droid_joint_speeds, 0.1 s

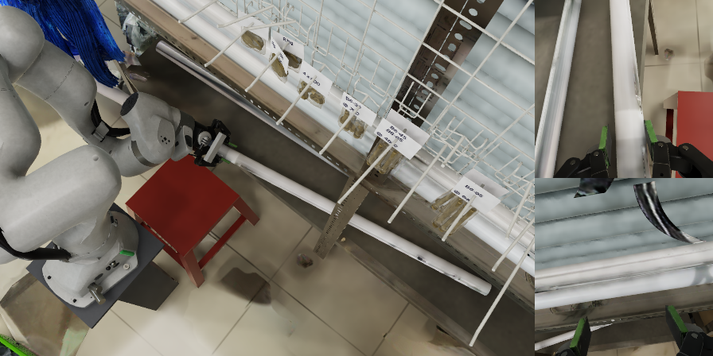R joints -7 -70 -43 -172 -12 157 -32, 348 -547 682, 83 0 -55, -1 -100 -2, 88. L joints 74 82 -30 -136 19 194 129, 395 328 86, 35 -56 -75, -94 -21 -28, 44. Camera 58 -85 1443, 24 20 -95, 63 -78 0

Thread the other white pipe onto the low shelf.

[0.00, 0.00, 0.00, 0.00, 0.00, 0.00, 0.00, 0.00, -0.56, 0.18, -0.09, 0.34, -0.14, -0.05, -0.06, 0.92]
